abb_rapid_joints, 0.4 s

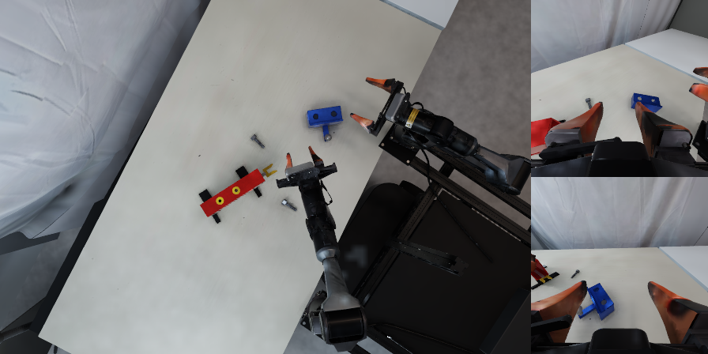R joints -2 1 1 3 21 0, 177 -299 168, 96 -2 -27, -3 -100 -4, 99. L joints -49 96 -51 -24 -10 12, 268 -81 170, 55 -66 -51, -74 -67 9, 51. Camera 297 66 1469, 2 -4 -100, -90 -44 0
T_ROB_R: MoveAbsJ [-2.0,0.5,0.7,3.0,20.7,0.2], vmax, fine, tool0;
T_ROB_R: g_MoveTo 99.4;
T_ROB_L: MoveAbsJ [-49.1,96.4,-51.3,-23.5,-9.5,12.3], vmax, fine, tool0;
T_ROB_L: g_MoveTo 51.5;

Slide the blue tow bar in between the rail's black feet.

T_ROB_L: MoveAbsJ [-54.9,104.7,-54.8,-29.3,-13.6,17.1], vmax, fine, tool0;
T_ROB_L: g_MoveTo 42.9;
